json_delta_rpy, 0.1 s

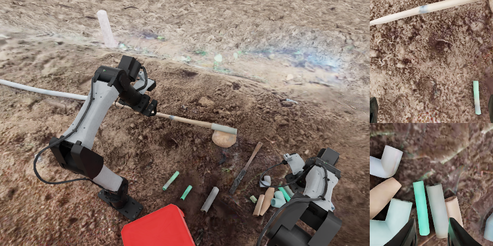R 403 -306 480, 35 12 -93, 73 -66 19, 30. L 278 313 670, 45 1 -89, 2 -100 -1, 98. Camera -143 -142 1254, 56 35 -75, 53 -85 0

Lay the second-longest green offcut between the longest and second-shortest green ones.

{"right": {"position": {"x": 1.1, "y": 0.1, "z": -2.6}, "rotation": {"roll": 0.0, "pitch": -0.2, "yaw": 0.0}, "grip": 0.32}}
